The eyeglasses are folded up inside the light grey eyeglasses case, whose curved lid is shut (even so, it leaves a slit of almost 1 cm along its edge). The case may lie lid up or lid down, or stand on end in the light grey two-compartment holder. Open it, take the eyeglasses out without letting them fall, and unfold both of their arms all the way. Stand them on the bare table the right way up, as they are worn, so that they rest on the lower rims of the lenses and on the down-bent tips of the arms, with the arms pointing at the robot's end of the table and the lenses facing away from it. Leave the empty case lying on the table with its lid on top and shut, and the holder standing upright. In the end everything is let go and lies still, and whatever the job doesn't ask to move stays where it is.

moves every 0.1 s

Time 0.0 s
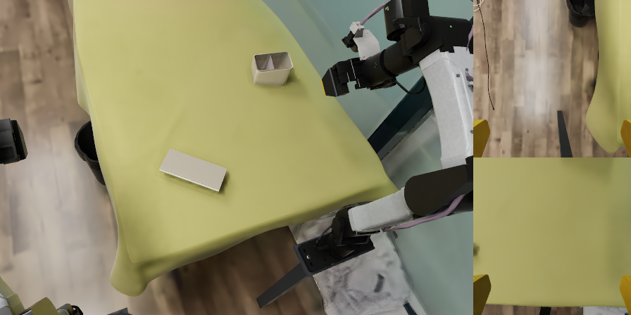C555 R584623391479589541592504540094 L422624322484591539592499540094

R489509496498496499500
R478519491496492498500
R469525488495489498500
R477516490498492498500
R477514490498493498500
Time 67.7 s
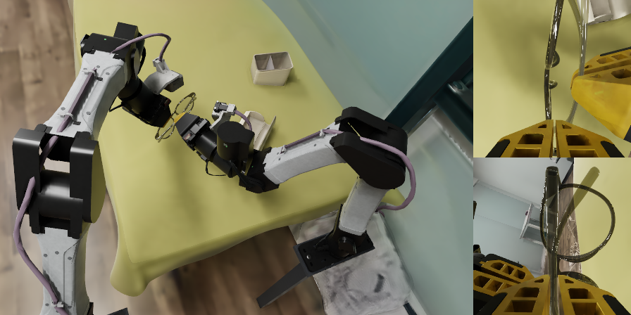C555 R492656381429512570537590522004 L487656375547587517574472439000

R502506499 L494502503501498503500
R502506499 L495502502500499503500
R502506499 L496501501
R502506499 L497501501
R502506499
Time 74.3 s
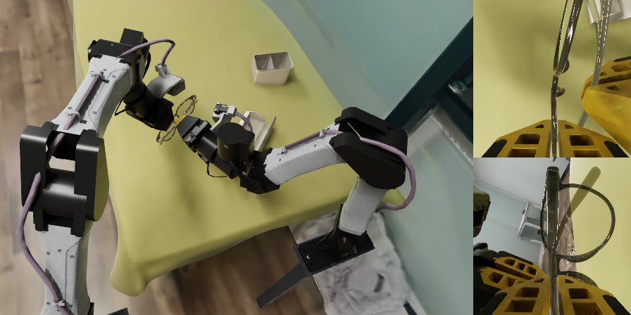C555 R493658381429514569539590522004 L489661376545588516577471443003

R510495490
R515494487
R518493484
R517493484 L496500501
R513495486 L493502503
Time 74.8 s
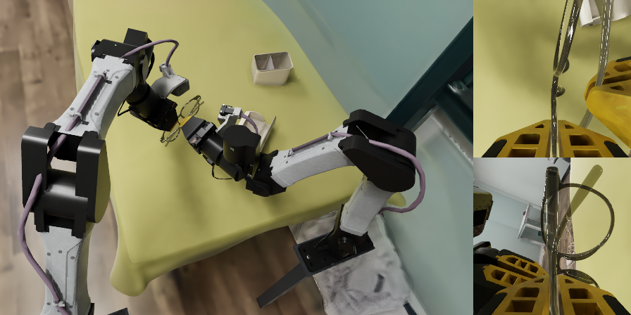C555 R496656379430513570539590522004 L491659375547587515575469441003

R511496486 L493504503
R512496485 L492504503500498503498
R513496484 L493504503
R513495485 L493504503
R513495486 L493503503
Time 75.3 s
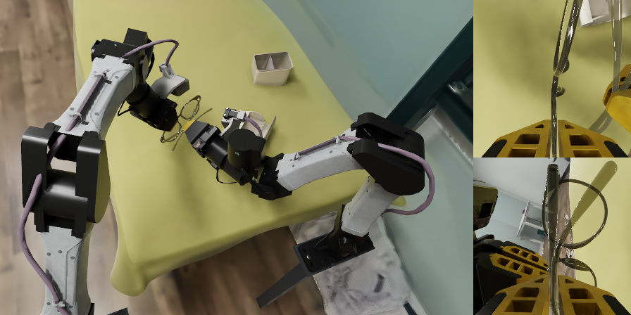C555 R498656376429514569539589522004 L491660375547587515575469441003

R511494489 L494503502
R510494492 L495503502
R509494494 L496503502
R509494495 L498503501
R509494495 L498502501
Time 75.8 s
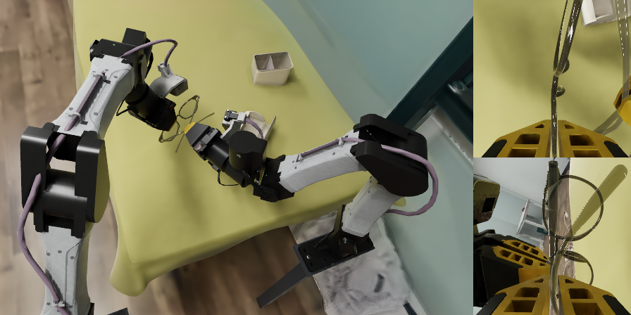C555 R499656374429514568540589523004 L490660375546587516576470442003

R509493496 L498502501
R508494497 L499502501
R504495498 L499502501
R501496499
R499496499 L502501500
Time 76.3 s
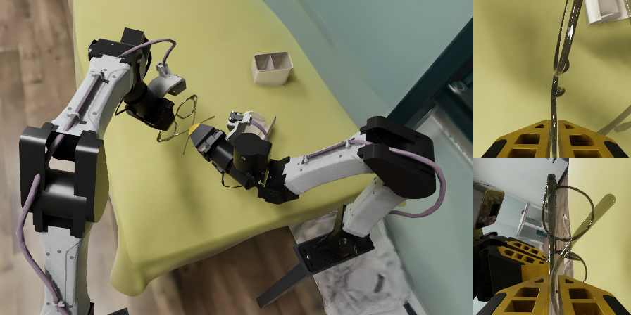C555 R501655374430514570540589522004 L489660375545588516577471443003

R499497499 L503501500
R499497499 L504501500
R499497499 L504501500
R503497496496501496540 L504501500
R507497494493502492540 L504501500
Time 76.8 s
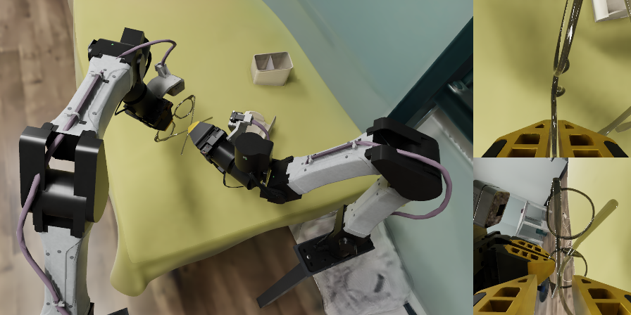C555 R502653372430517569541589520033 L487661376541590517579475444003

R507499496492504491540 L507499499499502497498
R503507501494504493540 L510497498499502494498
R503514502491506488540 L510496498500502494498
R505517502488507483520 L510494498500502494498
R503510504486508483506 L508495498500502495498
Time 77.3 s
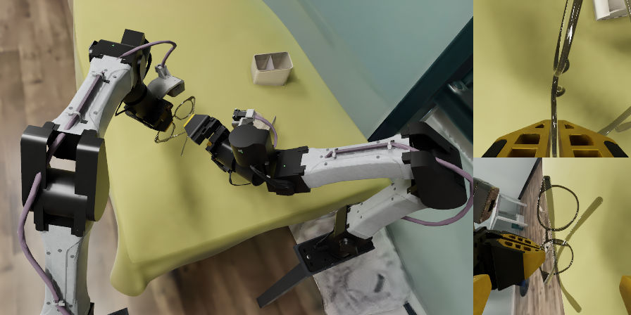C555 R506654370437537569556582508093 L488662376543589516578473443003

R500505507486510485500 L506495499501502497498
R498507508486510484500 L504496500
R497512509486510483500 L502497500
R497521509485510481500 L500498500
R498526510484510479500 L500498500
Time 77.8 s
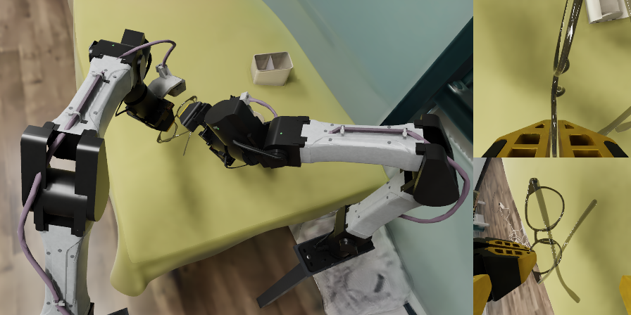C555 R506650370452558565571570491093 L489661375545588515577471443003

R497524509489508485500 L499498500
R496522508493505492500 L499498500
R500524507495504493500
R502527507496503492500 L500498500
R501526507497502492500
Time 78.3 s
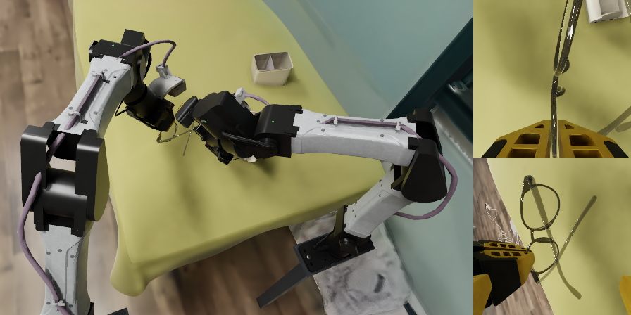C555 R505650370458565563574564482093 L489661375545588515576471442003

R501526507497502491500
R501523506497501492500 L499498500
R501516504498501495500
R500507502
R500503501
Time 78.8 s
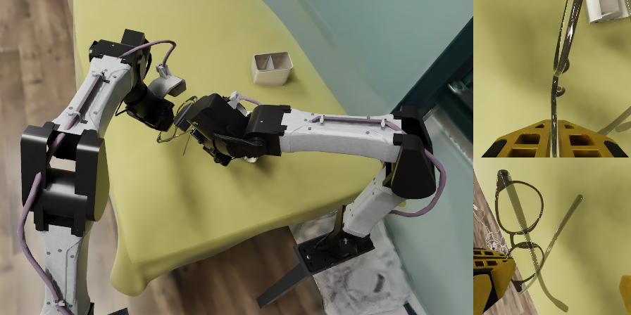C555 R506656371463570562578559480093 L489661375545588515576471442003

hold
hold
hold
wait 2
R502508505499503498500
R503517510498505497500
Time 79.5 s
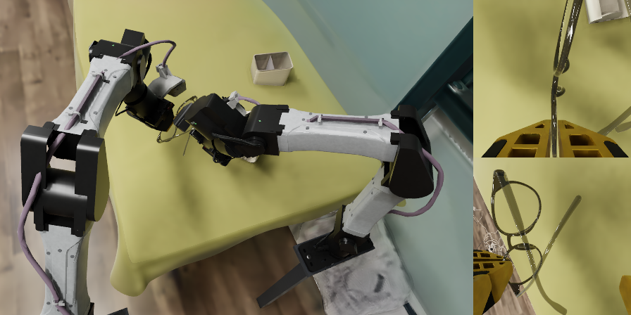C555 R506656372464570562579558479093 L489661375545588515576471442003

R507522509495507494500
R511522505493507491500
R508518494493506492500
R504515487494506495500
R498513475496504498500
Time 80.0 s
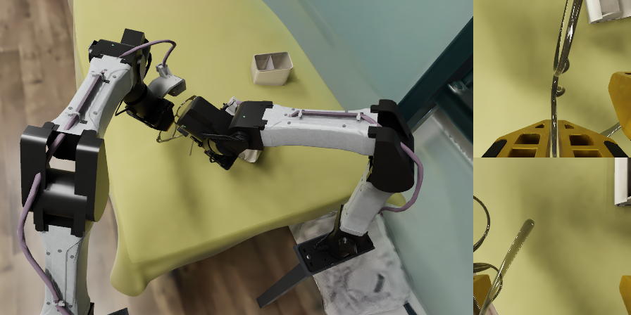C555 R511666373481579558583544467093 L489661375545588516577471442003

R493512466498502500500
R491510461
R494508464
R497508473502503500500
R497509480503503500500
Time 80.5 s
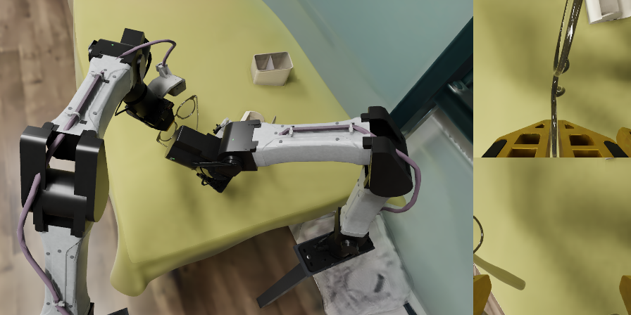C555 R507670359481581555583544465093 L489661375545588516577471442003

R500505493503502500500
R503501502
R507497516
R511493529
R514493530
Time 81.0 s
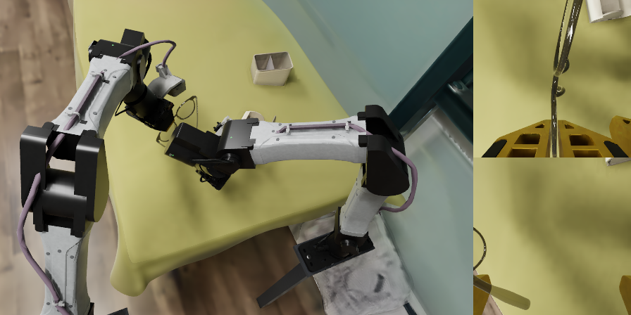C555 R508670365482580557581545463093 L489661375545588516577472442003

R516490530501498498500
R516487529501496499500
R513486522501496500500
R519482517501496500500
R524480512500495500500
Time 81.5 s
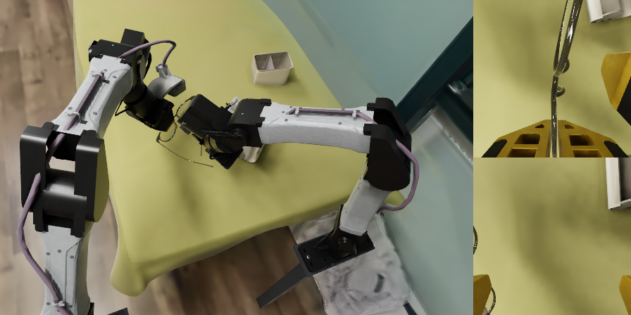C555 R513666377483580557582544462093 L489661375545588516577472442003

R529479512500496500500
R532481511501496499500
R526489507500496498500
R521495504500496497500
R512500496500497497500
